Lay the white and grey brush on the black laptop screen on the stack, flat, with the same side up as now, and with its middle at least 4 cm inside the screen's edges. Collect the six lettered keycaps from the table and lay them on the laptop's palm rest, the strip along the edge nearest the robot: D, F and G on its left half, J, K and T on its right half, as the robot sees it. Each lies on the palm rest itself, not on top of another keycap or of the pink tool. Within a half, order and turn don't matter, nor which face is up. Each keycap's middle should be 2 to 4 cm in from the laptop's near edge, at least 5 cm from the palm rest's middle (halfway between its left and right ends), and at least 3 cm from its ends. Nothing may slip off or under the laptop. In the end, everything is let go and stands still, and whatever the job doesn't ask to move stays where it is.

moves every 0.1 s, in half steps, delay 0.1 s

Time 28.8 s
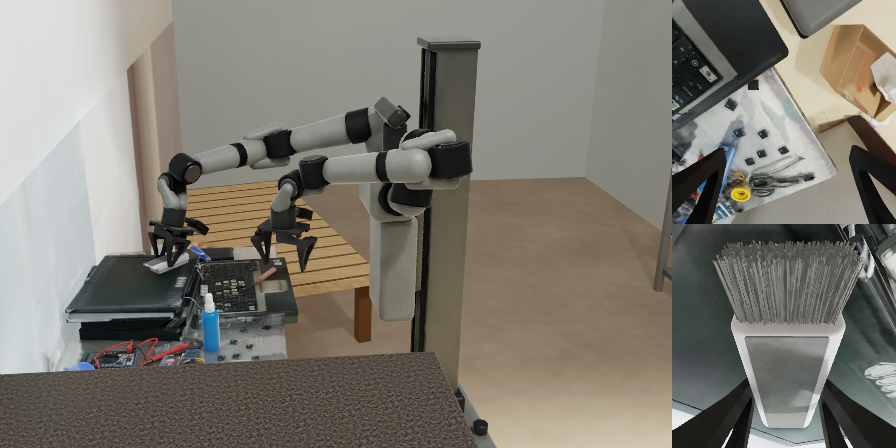C520 R394689699478595476577501436043e464627757 L472673654500600500591500459089e558602627

R503502482
R500504484
R500506486e503490482
R502504488e505486483
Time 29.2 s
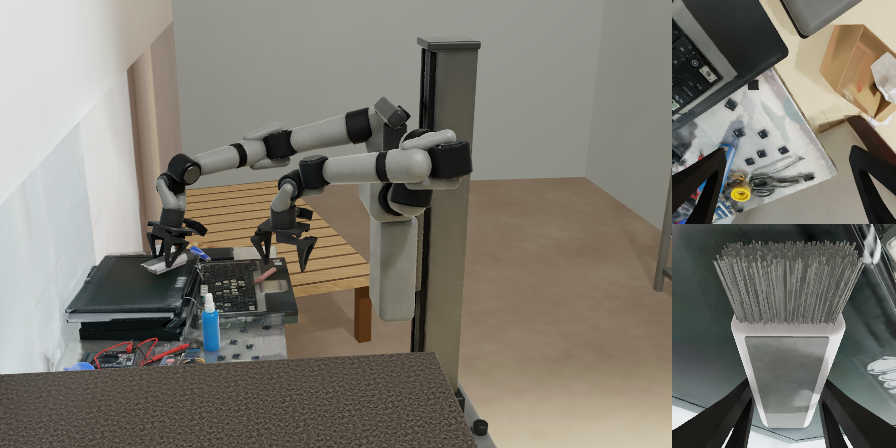C520 R393690698478594475577502437043e464627756 L472673654500600500591500459089e558602627

R504498488
R504498488
R504498488
R506498489
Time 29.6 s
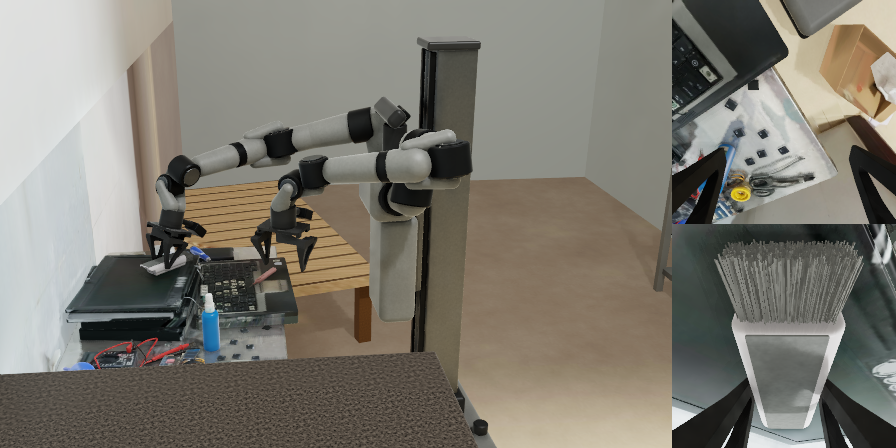C520 R392690698477594475577502437043e465626754 L472673654500600500591500459089e558602627

R506498489
R505498491
R503498492
R503498492
